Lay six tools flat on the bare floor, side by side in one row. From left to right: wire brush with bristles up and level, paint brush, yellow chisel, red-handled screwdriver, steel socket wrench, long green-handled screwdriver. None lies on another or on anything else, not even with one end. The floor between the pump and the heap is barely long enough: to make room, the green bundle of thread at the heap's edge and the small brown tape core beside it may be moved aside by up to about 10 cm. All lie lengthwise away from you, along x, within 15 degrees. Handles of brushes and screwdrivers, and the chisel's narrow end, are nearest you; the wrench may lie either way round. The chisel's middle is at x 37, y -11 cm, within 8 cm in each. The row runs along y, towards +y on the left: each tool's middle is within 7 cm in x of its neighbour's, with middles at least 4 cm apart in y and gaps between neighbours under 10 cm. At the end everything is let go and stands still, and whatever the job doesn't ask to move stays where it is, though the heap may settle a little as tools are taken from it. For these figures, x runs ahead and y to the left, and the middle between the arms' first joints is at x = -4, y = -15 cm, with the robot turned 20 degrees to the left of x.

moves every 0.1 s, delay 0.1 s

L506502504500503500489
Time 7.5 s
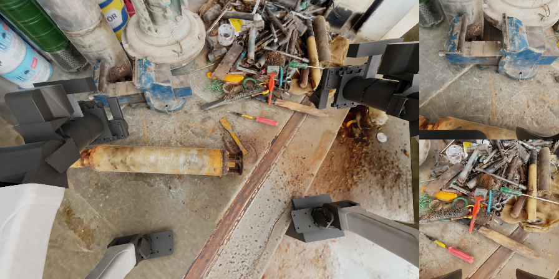C570 R589611321492570571599498514074 L434611295488568572599502515074

L513504509501507500489
L523508516501512499500
L533513523501517499505
L528515520500515499500
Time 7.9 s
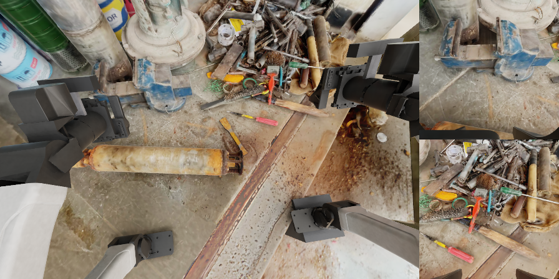C570 R589611321492570571599498514074 L439611298493566575600502508062

L530518521500516499500
L531518521500518499500
L529519519500517499500
L534521521499519499500
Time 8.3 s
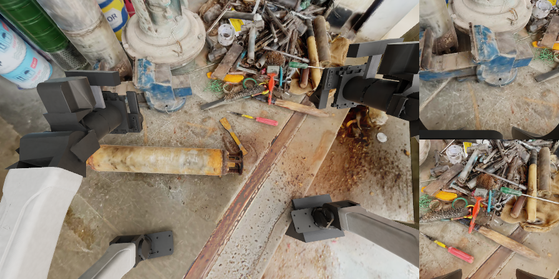C570 R589611321492570571599498514074 L446614304504565576600501494062

L536521522500520499500
L532519520500518499500
L534517521501519499500
L535514523502520499500
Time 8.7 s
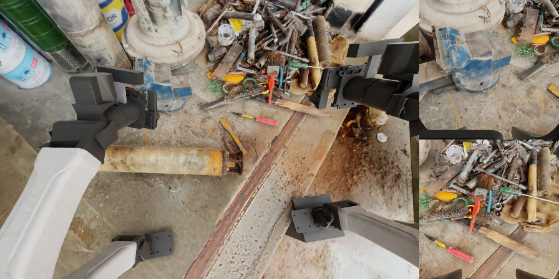C570 R589611321492570571599498514074 L455619310518565573597500477062

L532510522503518499500
L535510524503519499500
L537511524503520499500
L533510522503518499500
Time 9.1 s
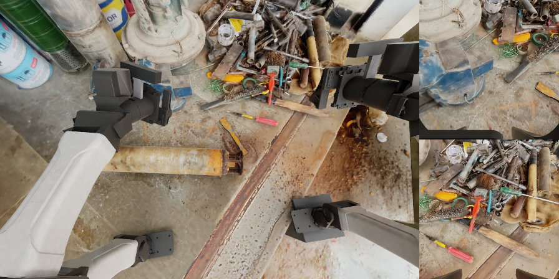C570 R589611321492570571599498514074 L465623318532564570591499459062

L535512522502519498500
L536513522502520498500
L532511521502518499500
L535513520502520499500
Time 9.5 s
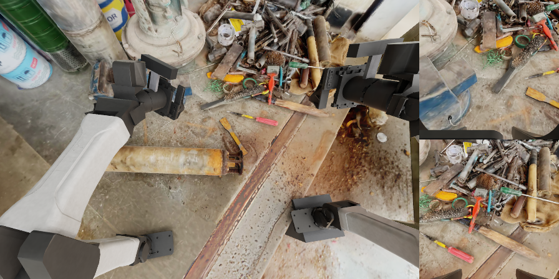C570 R589611321492570571599498514074 L474626324544562565584499445062

L537515519502521499500
L533514518502519499500
L535517517501520499500
L537518517501521499500
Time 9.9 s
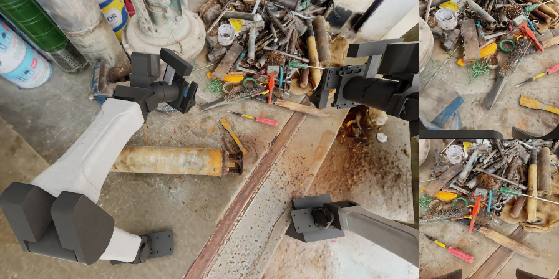C570 R589611321492570571599498514074 L483628332555560558573500431062

L532516515500518499500
L534520513499520499500
L535523511498521500500
L531522509497519500500
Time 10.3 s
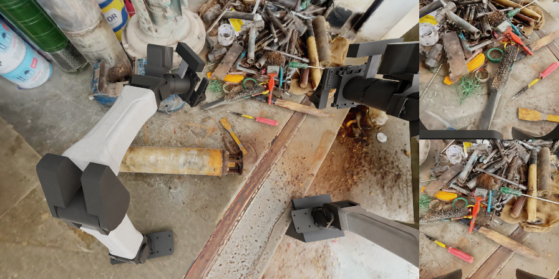C570 R589611321492570571599498514074 L493630340565556550560502420062

L533526508496519500500
L533527506496520500500
L527525504496517500500
L524528500495514501500
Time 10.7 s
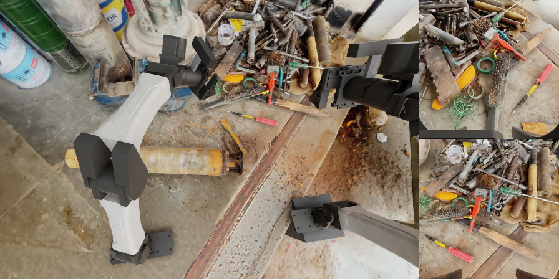C570 R589611321492570571599498514074 L503633348574554540545505411062

L520529496494512501500
L515526497494509501500
L513527496494507501500
L510528495494506501500
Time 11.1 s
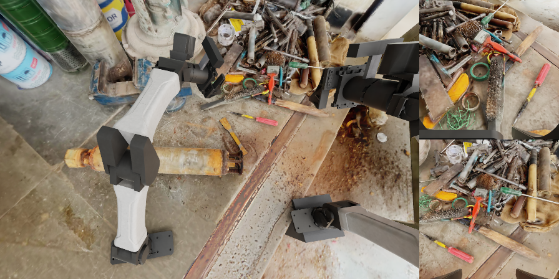C570 R589611321492570571599498514074 L508636351577554533536505407062

L510527496494505501500
L509525495494504501500
L508524495494504501500
L508524494494503501500
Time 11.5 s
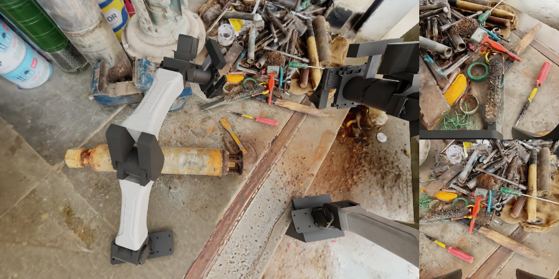C570 R589611321492570571599498514074 L510639352578555531534505406062

L508524495495503501500
L508525495495503501500
L507524496495503501500
L505521495495503501500
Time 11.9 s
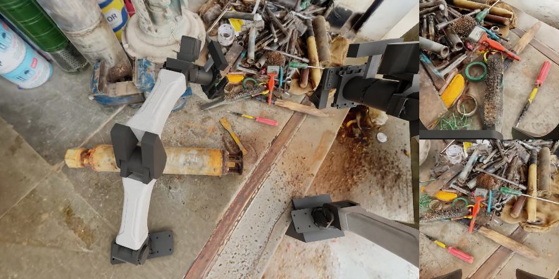C570 R589611321492570571599498514074 L512642353578555529532504405062

L503519494495502501500
L503517493495502501500
L503517493495502500500
L503517493495502500500
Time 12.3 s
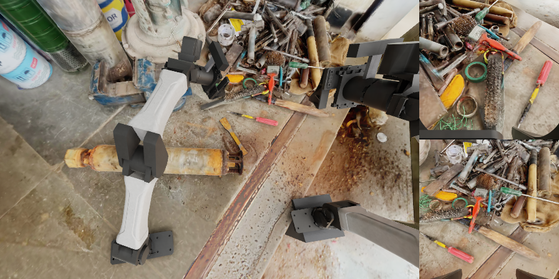C570 R589611321492570571599498514074 L512642353578555529532504405062

L502516493496502501500
L502513494496501501500
L501509496
L500504498
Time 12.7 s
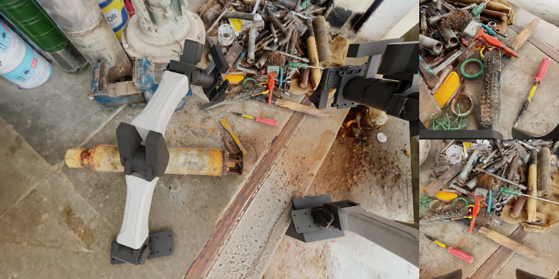C570 R589611321492570571599498514074 L513646352578556526531501405062

hold
hold
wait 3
L499506501498501499500
L499514501495503499500
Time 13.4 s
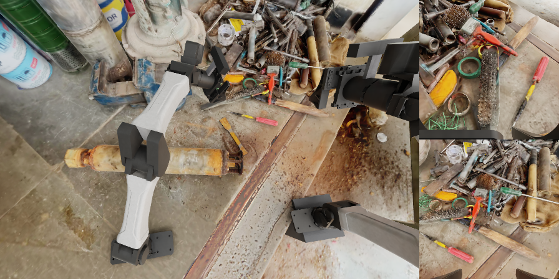C570 R589611321492570571599498514074 L513647351579557525530500405062

L500521501493503499500
L499526499491503499500
L496525495491502500500
L495519496493502500500
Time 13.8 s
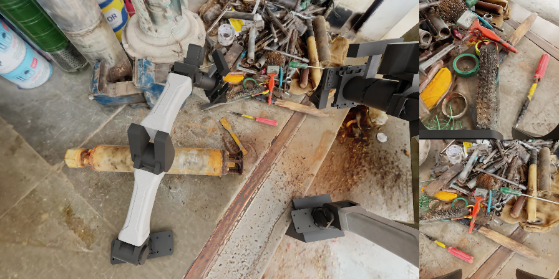C570 R589611321492570571599498514074 L515655352580557518527493404062

L495509496496501500500
L496505499
L497504499499500500500
L497503501
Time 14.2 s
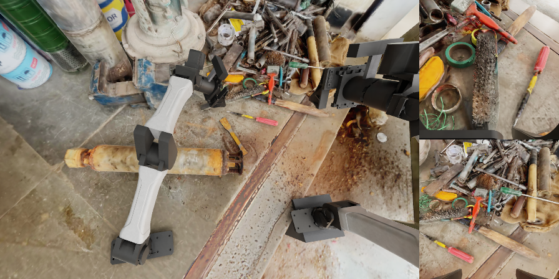C570 R589611321492570571599498514074 L514660351580558514526488404062

L498497504
L498500505501500500500
L498499505
L498498506
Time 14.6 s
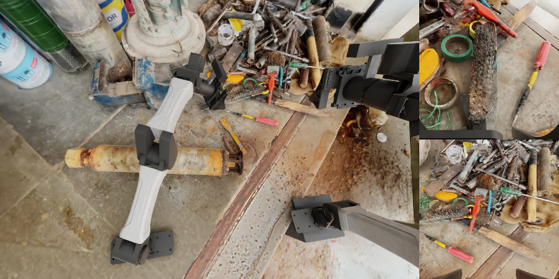C570 R589611321492570571599498514074 L514662351580559513526487404062

L497503500
L496505499
L497500502
L498493505
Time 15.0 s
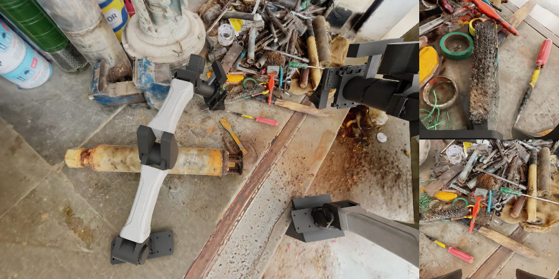C570 R589611321492570571599498514074 L514664350580559512525485404062

L498493505
L498493505
L498493505
L498493505
L498493505
L498494504
L498494504
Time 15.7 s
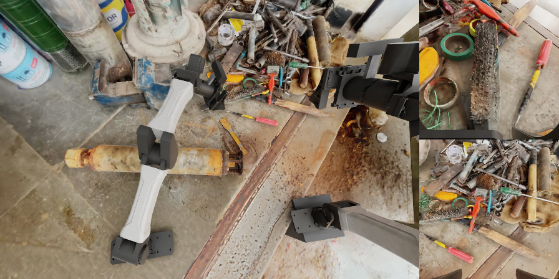C570 R589611321492570571599498514074 L514664350580559512525486404062

L498494503
L498493502
L499494502
L499494502
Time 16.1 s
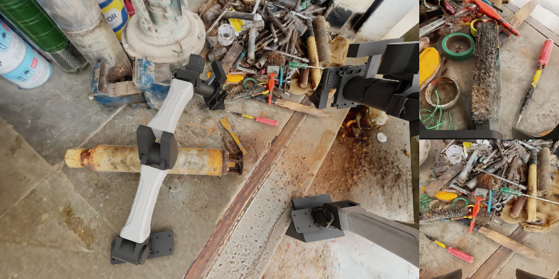C570 R589611321492570571599498514074 L514664351580559513525487404062

L500495501
L501497500
L502498499
L501498499
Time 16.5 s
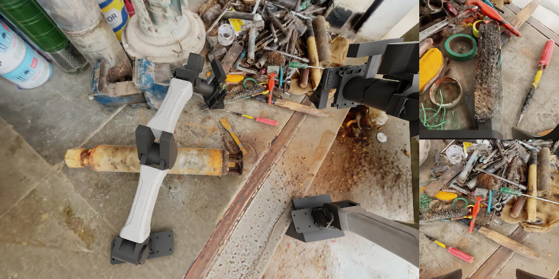C570 R589611321492570571599498514074 L513663351580559514526488404062

L501498499
hold
hold
L501503498
L501504498
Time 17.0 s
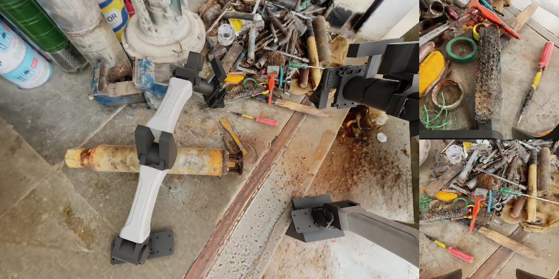C570 R589611321492570571599498514074 L513662352580559515526488404062

L501502499
hold
hold
hold
hold
